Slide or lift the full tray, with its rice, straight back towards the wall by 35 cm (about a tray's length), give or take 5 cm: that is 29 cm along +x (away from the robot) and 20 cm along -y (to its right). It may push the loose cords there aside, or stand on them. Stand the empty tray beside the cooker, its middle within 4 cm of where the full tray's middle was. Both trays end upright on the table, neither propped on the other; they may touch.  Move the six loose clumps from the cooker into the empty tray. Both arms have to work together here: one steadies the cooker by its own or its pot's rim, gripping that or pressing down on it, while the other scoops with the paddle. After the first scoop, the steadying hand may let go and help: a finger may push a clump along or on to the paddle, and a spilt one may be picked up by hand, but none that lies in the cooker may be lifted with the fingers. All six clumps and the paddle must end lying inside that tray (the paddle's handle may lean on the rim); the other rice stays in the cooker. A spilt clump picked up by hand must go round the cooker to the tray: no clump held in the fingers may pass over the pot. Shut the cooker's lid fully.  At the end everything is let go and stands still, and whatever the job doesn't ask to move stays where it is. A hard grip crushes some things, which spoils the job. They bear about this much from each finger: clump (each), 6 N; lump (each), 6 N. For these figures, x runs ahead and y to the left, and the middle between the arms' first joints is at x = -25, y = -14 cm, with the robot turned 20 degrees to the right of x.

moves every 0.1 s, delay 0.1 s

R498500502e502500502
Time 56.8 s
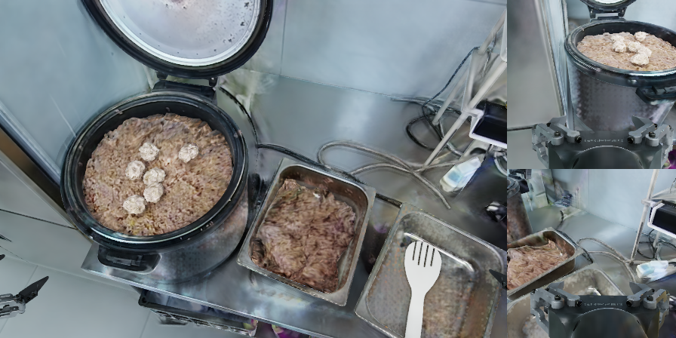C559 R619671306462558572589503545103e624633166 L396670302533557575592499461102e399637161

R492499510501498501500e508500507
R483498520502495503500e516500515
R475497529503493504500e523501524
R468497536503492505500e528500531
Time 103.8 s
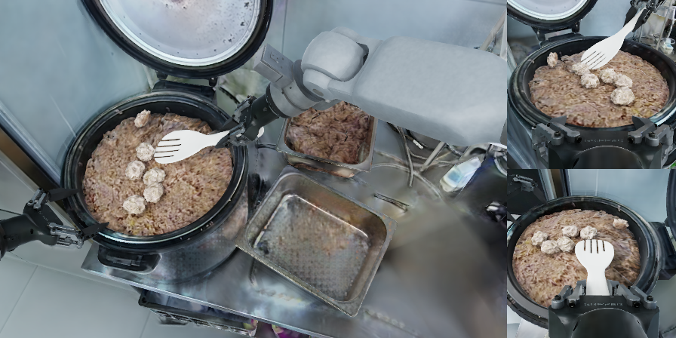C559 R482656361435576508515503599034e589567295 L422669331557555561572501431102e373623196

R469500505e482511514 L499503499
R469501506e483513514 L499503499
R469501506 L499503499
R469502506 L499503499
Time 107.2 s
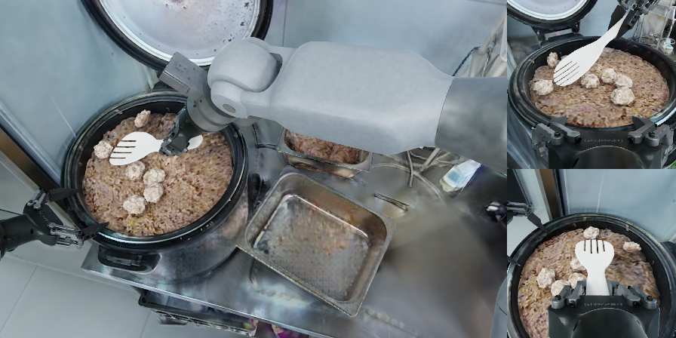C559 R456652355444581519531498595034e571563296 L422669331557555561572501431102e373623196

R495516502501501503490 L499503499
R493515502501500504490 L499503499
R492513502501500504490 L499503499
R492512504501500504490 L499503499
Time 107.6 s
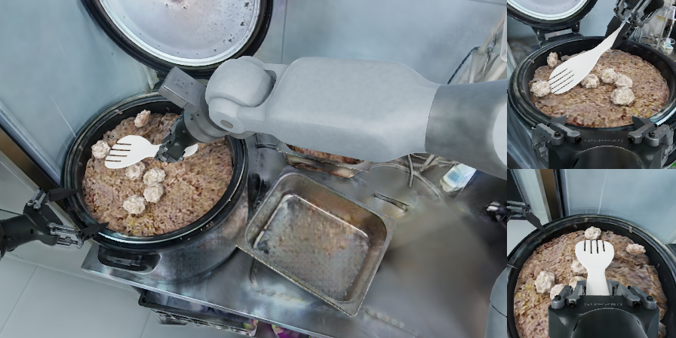C559 R453656354442578521531497595034e569565297 L422669331557555561572501431102e373623196

R490510504501500503490 L499503499
R489509505 L499503499
R487506509501496501490e495517512 L499503499
R484505511500493502490e493521514 L499503499
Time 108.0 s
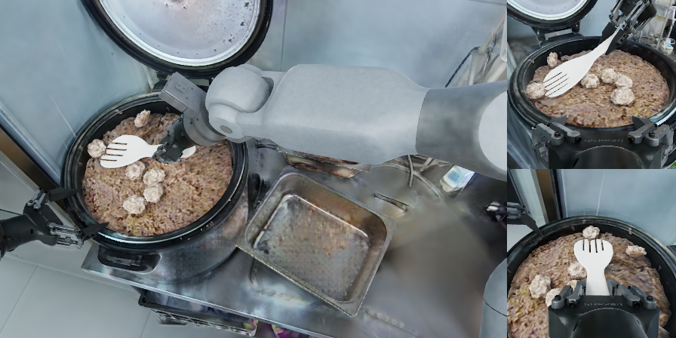C559 R449660357439576522530497595034e568568300 L422669331557555561572501431102e373623196

R491504508499496501490 L499503499
R497500511500497500490 L499503499
R497501509500495500490 L499503499
R499502511500496500490 L499503499
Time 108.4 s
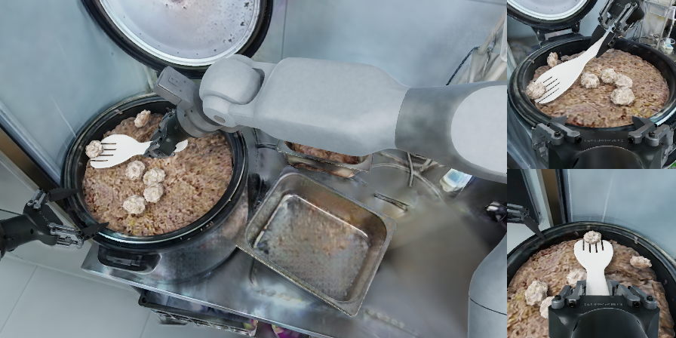C559 R445660359436575516522498597034e566573303 L422669331557555561572501431102e373623196

R499502510501497500490e500511507 L499503499
R499501508501498500490e501512506 L499503499
R499501504 L499503499
R499501505500498500490 L499503499
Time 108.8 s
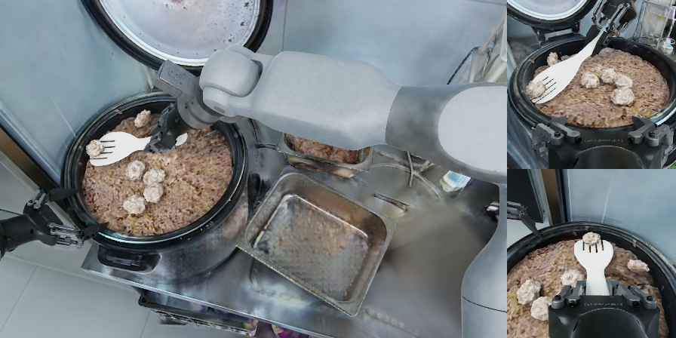C559 R445661362436575514518497598034e565577305 L422669331557555561572501431102e373623196

R499501506500497500490 L499503499
R498501507500497501490 L499503499
R498501505 L499503499
R497501503 L499503499
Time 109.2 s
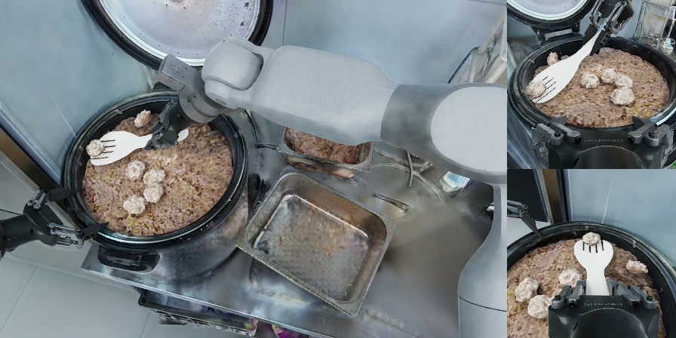C559 R445661364436576511515498599034e564578306 L422669331557555561572501431102e373623196

R497501502 L499503499
R497501502 L499503499
R497501502 L499503499
R497501502 L499503499
R498501502 L499503499
R498502501 L499503499
R498502501 L499503499
R498501502 L499503499
R498501502 L499503499
R498502501 L499503499
R498502501 L499503499
R500502501 L499503499
R502502500501500502490 L499503499
R507503499501500504490 L499503499
R512504497501501505490 L499503499
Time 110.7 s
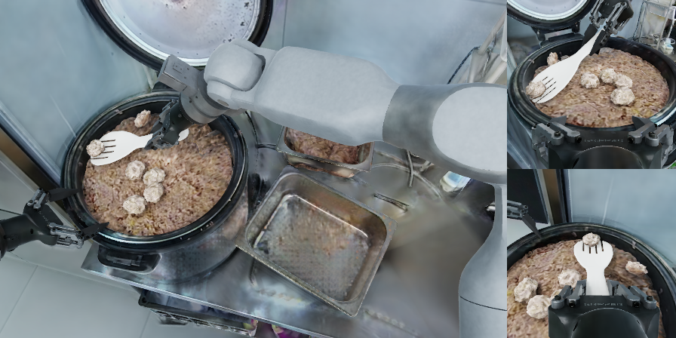C559 R445661364434574511514497599034e566579306 L422669331557555561572501431102e373623196

R515500494501502507490e535510501 L499503499
R513497490501502508490e538511500 L499503499
R508498491500502505490 L499503499
R507495489501503506490 L499503499
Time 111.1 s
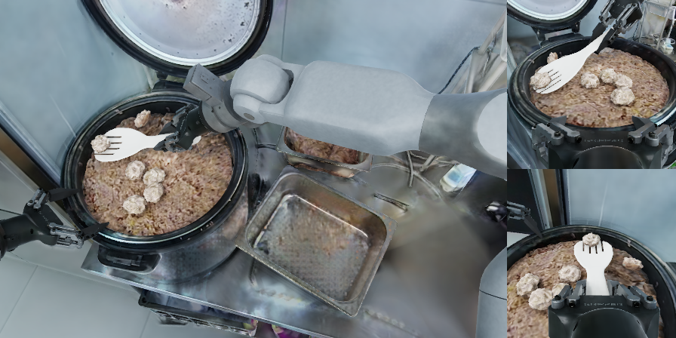C559 R450660363428568515518497598034e578581306 L422669331557555561572501431102e373623196

R508489488501504509490 L499503499
R510491489500504508490 L499503499
R506494491500503505490e523511498 L499503499
R502498493e513510500 L499503499
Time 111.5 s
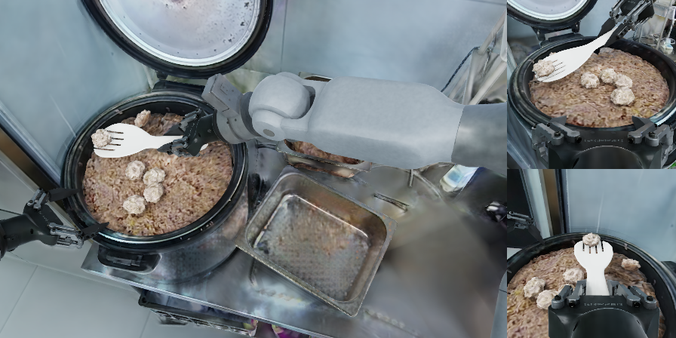C559 R453657360423560520523497597034e586582305 L422669331557555561572501431102e373623196

R501500496 L499503499
L499503499
L499503499
L499503499
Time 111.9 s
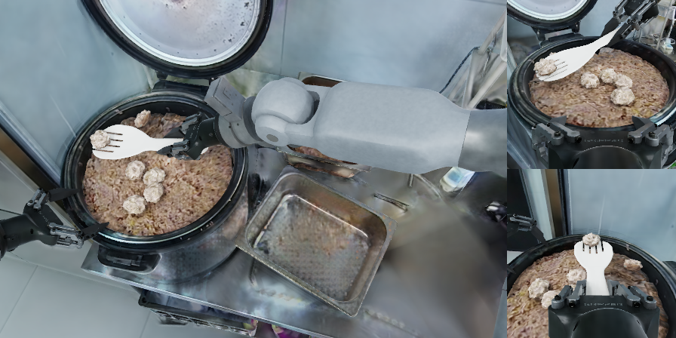C559 R453656358422559520524498597034e589584305 L422669331557555561572501431102e373623196

L499503499
L499503499
L499503499
L499503499
L499503499
L499503499
L499503499
L499503499
R506500498501500501490 L499503499
R513500496 L499503499
R525502493500500501490 L499503499
R533502490500499502490 L499503499
R528502492 L499503499
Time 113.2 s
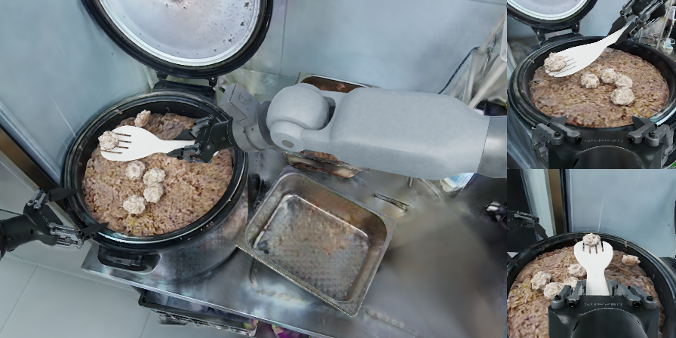C559 R460656356420557521523497597034e596585303 L422669331557555561572501431102e373623196

R528502491499500501490 L499503499
R530501489500500502490 L499503499
R533502491 L499503499
R533503488 L499503499
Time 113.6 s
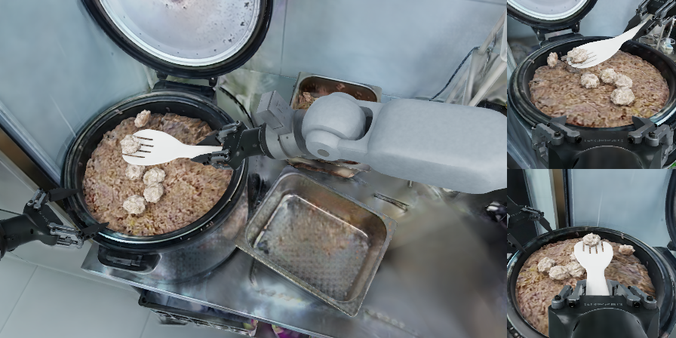C559 R472657354419555521524498597034e608586297 L422669331557555561572501431102e373623196

R533500488500499501490 L499503499
R536501489e532508477 L499503499
R523502493e521507485 L499503499
R523501492 L499503499
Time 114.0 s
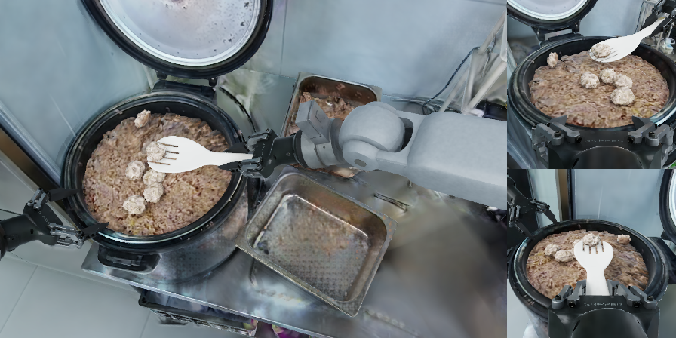C559 R485657350418554520523498597034e620588289 L422669331557555561572501431102e373623196

R529501489499499501490 L499503499
R537501490 L499503499
R525501493 L499503499
R524500492 L499503499
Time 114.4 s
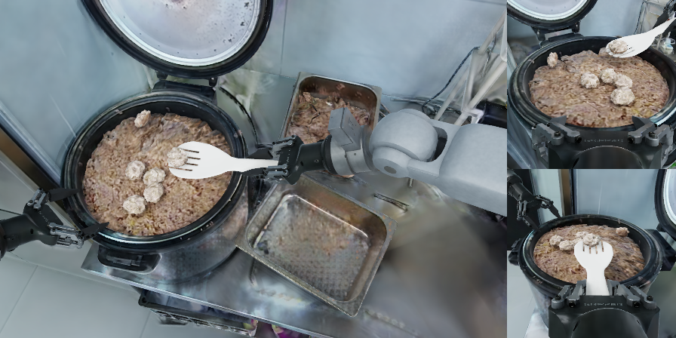C559 R497658347418553520523499597034e628590281 L422669331557555561572501431102e373623196

R530501490 L499503499
R537501490 L499503499
R525501493 L499503499
R524500493500500501490 L499503499
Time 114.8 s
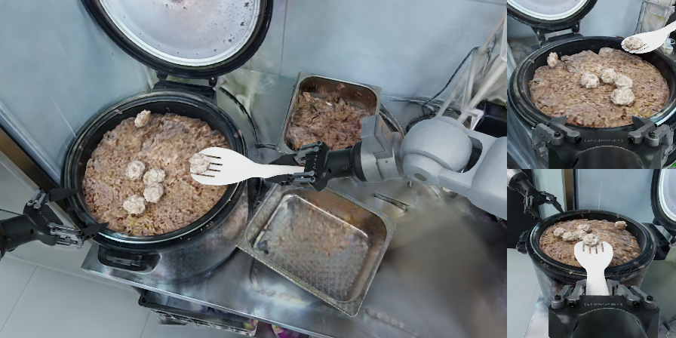C559 R508658343418553520522499597034e636593272 L422669331557555561572501431102e373623196

R530501490 L499503499
R537501490 L499503499
R525500493 L499503499
R524500493 L499503499
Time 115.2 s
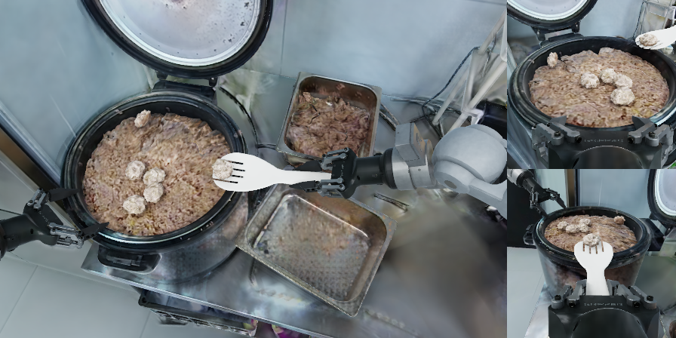C559 R520658340417553519522499598034e642597262 L422669331557555561572501431102e373623196

R530501490500499501490 L499503499
R536501490 L499503499
R526501495 L499503499
R524505495 L499503499
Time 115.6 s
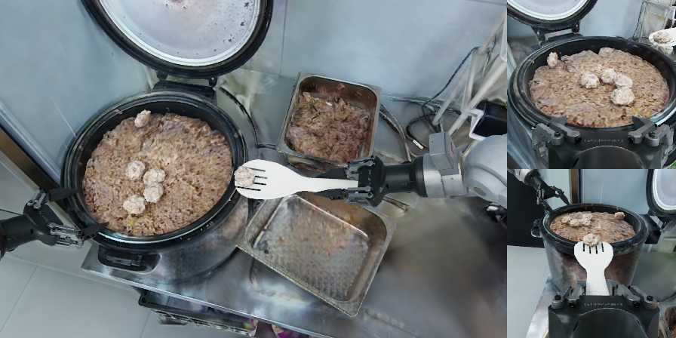C559 R532659336417552518521499598034e647602251 L422669331557555561572501431102e373623196

R529510491 L499503499
R534513491 L499503499
R529518492 L499503499
R525524492500500501490 L499503499
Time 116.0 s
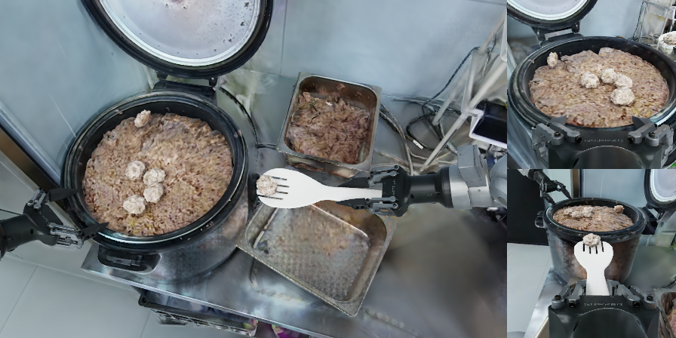C559 R542662333417552518521499598034e650608243 L422669331557555561572501431102e373623196

R523528490 L499503499
R515519494 L499503499
R509522496499500499490 L499503499
R508530496 L499503499
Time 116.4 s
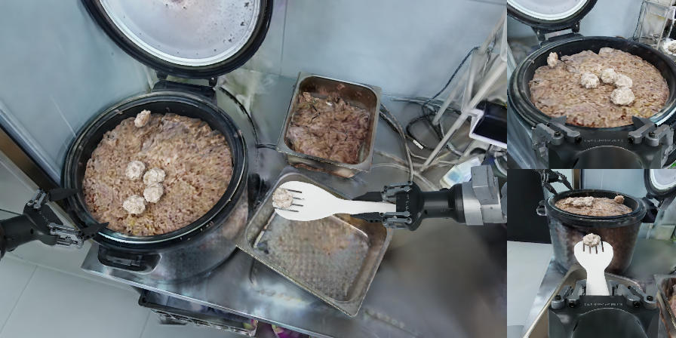C559 R550671330416551519521499598034e651613237 L422669331557555561572501431102e373623196

R510539495498500498490 L499503499
R507524497 L499503499
R503524498498500498490 L499503499
R501531499 L499503499
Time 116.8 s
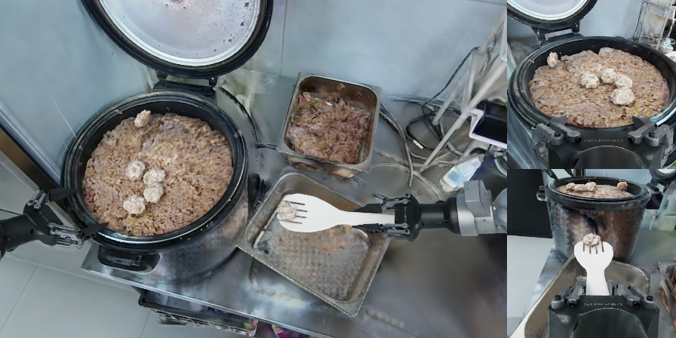C559 R553683329417553518520498598034e651613239 L422669331557555561572501431102e373623196

R501540497498500497490 L499503499
R502528497498500497490 L499503499
R498526498498500496490 L499503499
R496532501499500494490 L499503499
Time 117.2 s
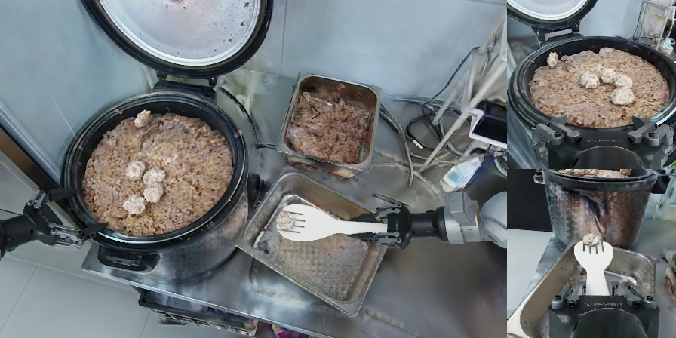C559 R553693329419556517520499598034e650612243 L422669331557555561572501431102e373623196

R495535498498499493490 L499503499
R491531499496500488490 L499503499
R487529501495500483490 L499503499
R481514500496498482490 L499503499
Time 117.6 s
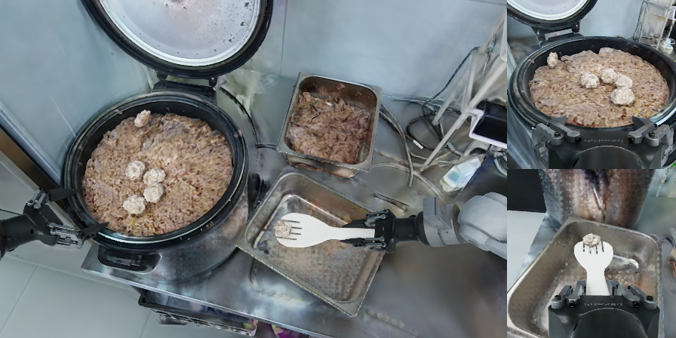C559 R551708330429568517522499598034e647608254 L422669331557555561572501431102e373623196

R481503500496498481490 L499503499
R483492502496498481490 L499503499
R483487502496498481490e475472536 L499503499
R488484502497499482490e471467534 L499503499
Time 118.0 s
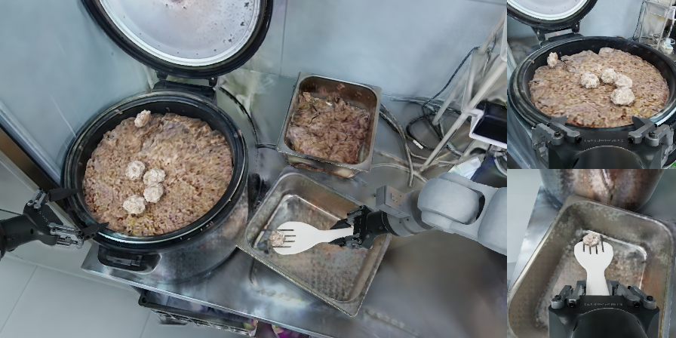C559 R546709330451586511521499598034e639599269 L422669331557555561572501431102e373623196

R490482501497498482490 L499503499
R498481501498499485490 L499503499
R502480501498499488490 L499503499
R510479498499500496490e488467492 L499503499
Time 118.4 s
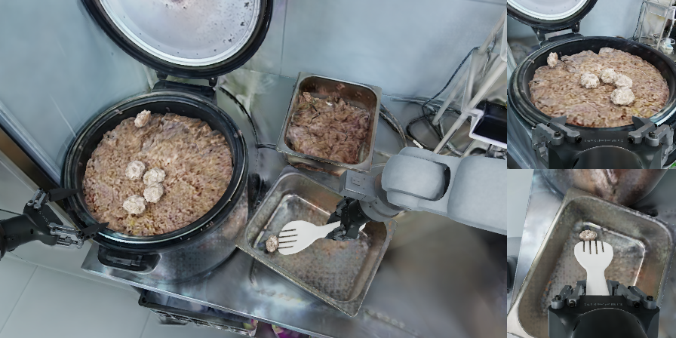C559 R543702330472596507520499598034e629587278 L422669331557555561572501431102e373623196

R514475499502500504490e500469475 L499503499
R521476498503501510490 L499503499
R518477496503500515490 L499503499
R513481497503501518490 L499503499
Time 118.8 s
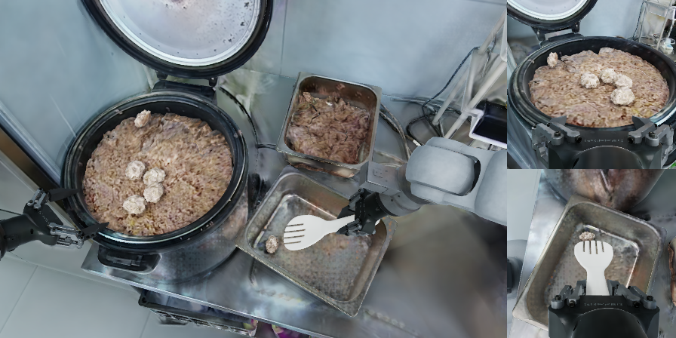C559 R548693329463593509518498598034e632580268 L422669331557555561572501431102e373623196

R509483499504501519490e528523457 L499503499
R503479499503501518490e521521463 L499503499
R499473500503502516490 L499503499
R488460502503502513490 L499503499
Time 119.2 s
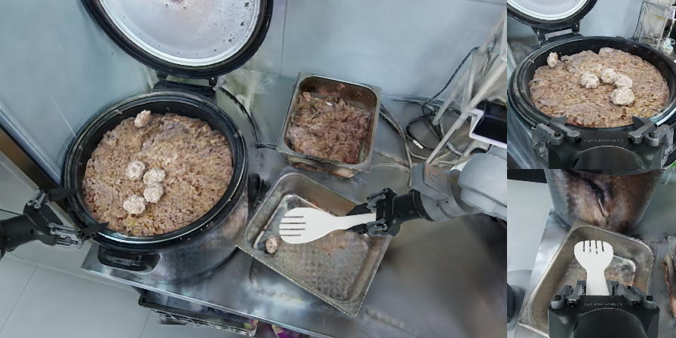C559 R550686328443581512519499598034e643588254 L422669331557555561572501431102e373623196

R481452501502501510490 L499503499
R474445502503500508490 L499503499
R474445504502501506490 L499503499
R474448506502500503490 L499503499
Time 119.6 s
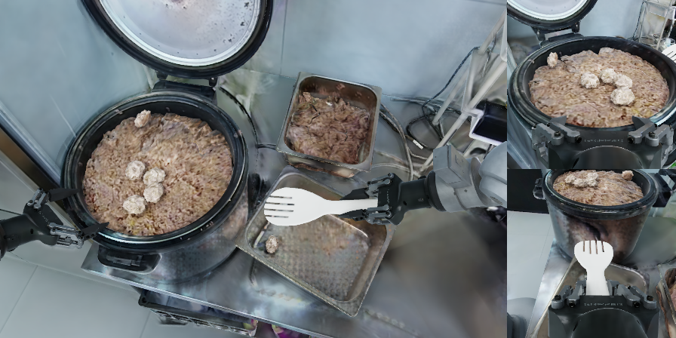C559 R542665329430570516521500598034e645591247 L422669331557555561572501431102e373623196

R475451509 L499503499
R482464508 L499503499
R488476507 L499503499
R495490504 L499503499
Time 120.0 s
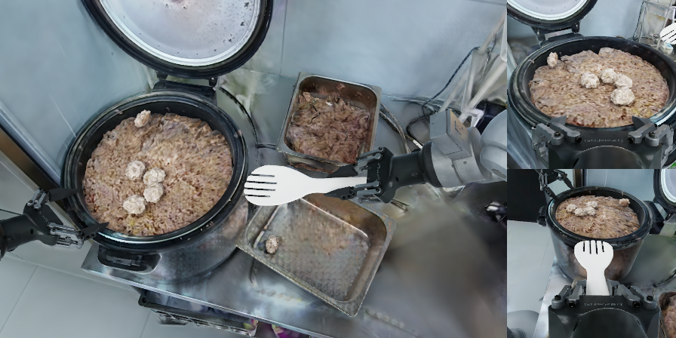C559 R533648331429568516521498598034e642584249 L422669331557555561572501431102e373623196

R499496502 L499503499
L499503499
L499503499
L499503499
L499503499
L499503499
L499503499
L499503499
L499503499
L499503499
L499503499
L499503499
R493500503499502501490 L499503499
R487501505498503501490 L499503499
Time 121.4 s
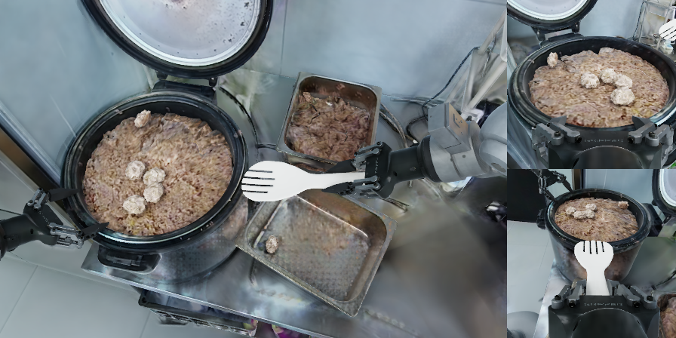C559 R532647332429568517521498598034e641582250 L422669331557555561572501431102e373623196

R477503509497504501490 L499503499
R469503512497505501490 L499503499
R475503509498503501490e480478519 L499503499
R475503509497503501490e478477519 L499503499
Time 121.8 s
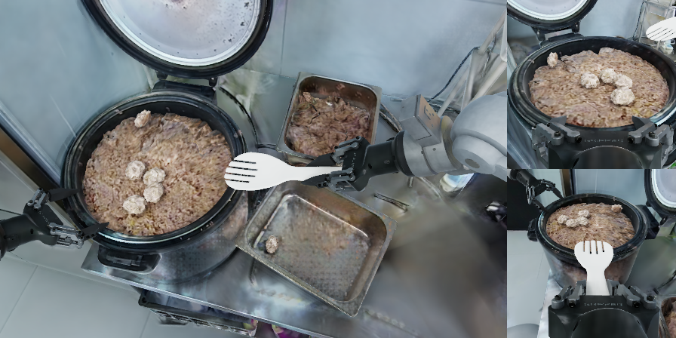C559 R522647336428567519528503596034e635577257 L422669331557555561572501431102e373623196

R473504514496505500490 L499503499
R472503512497504500490 L499503499
R472503511497504501490 L499503499
R469503513497505502490 L499503499
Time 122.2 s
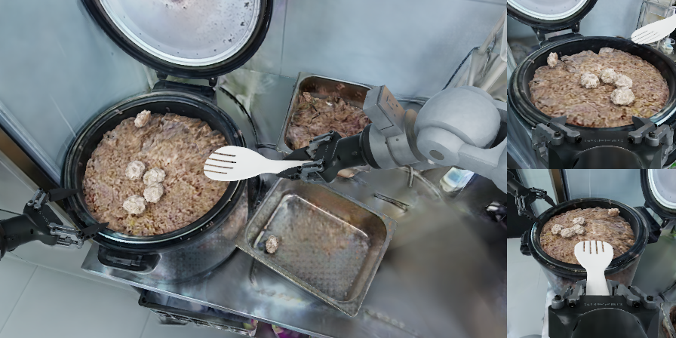C559 R511648340429567520534508594034e626569266 L422669331557555561572501431102e373623196

R471503511497504501490e475486521 L499503499
R470502511497504501490e472486520 L499503499
R469503514497506501490 L499503499
R472503512498505501490 L499503499
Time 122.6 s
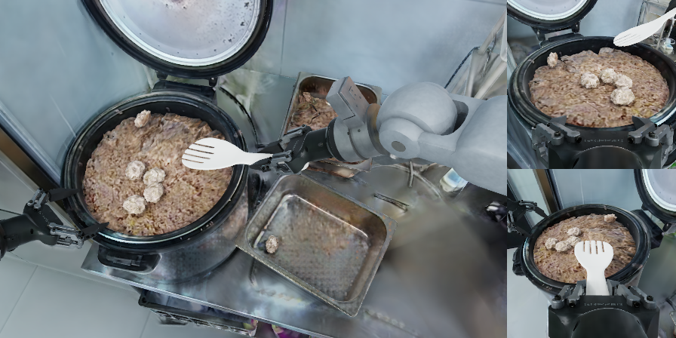C559 R499648345429567522541514590034e616565274 L422669331557555561572501431102e373623196

R471503511497504501490 L499503499
R468502514497505501490 L499503499
R471502512497504501490 L499503499
R470501512497504502490 L499503499
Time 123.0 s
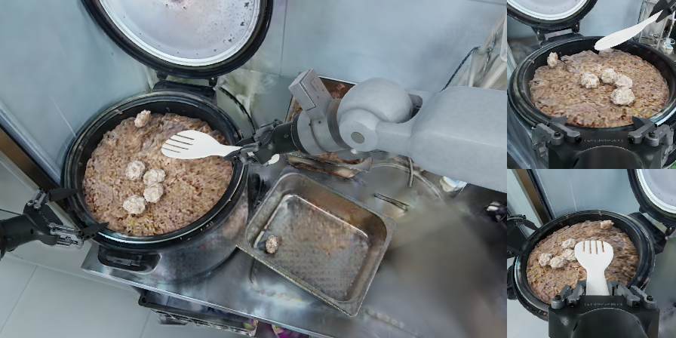C559 R489649349430567525547518586034e607563281 L422669331557555561572501431102e373623196

R468502515497505502490 L499503499
R470502512498504501490e472497515 L499503499
R471504512497505501490e472500515 L499503499
R469506514497505501490 L499503499
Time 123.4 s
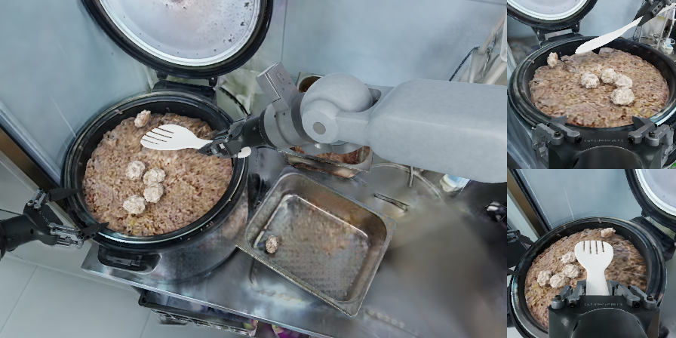C559 R475650354430567526553524581034e596563288 L422669331557555561572501431102e373623196

R477505510498503501490 L499503499
R484511507499502501490 L499503499
R488519508 L499503499
R491525504e498521517 L499503499
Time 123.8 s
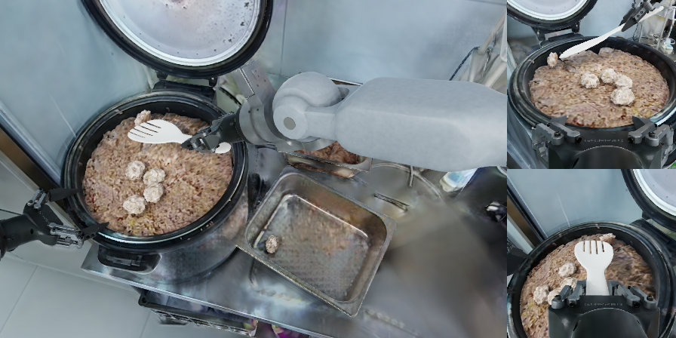C559 R467654358431566528557526578034e588565294 L422669331557555561572501431102e373623196

R497524504e504523516 L499503499
R497516505 L499503499
R496510507 L499503499
R494506510 L499503499
